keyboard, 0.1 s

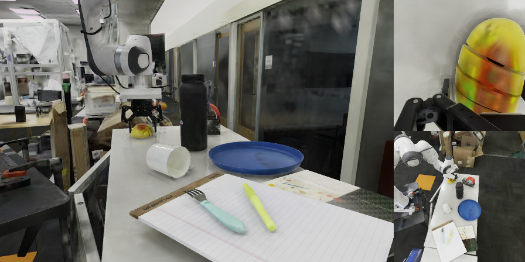R -203 232 1017, -1 100 7, -99 0 -10, 88. Camera 238, 0 22 98, 100 0 0

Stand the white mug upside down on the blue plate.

> r3
